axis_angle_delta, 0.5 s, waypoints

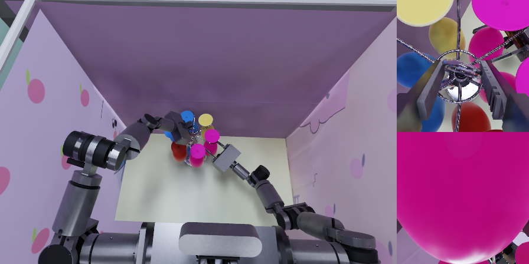R 496 -7 217, 64 76 10, -76 64 7, 71. L 509 88 349, 24 -52 -82, -91 -42 1, 29. Camera 52 38 1330, 42 2 -91, 3 -100 -1

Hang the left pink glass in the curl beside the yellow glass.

right position: 0.0 0.4 -0.2; rotation: 0.90 0.44 0.03 1.0; gripper: 3.0
left position: 0.0 0.0 0.0; gripper: 2.2
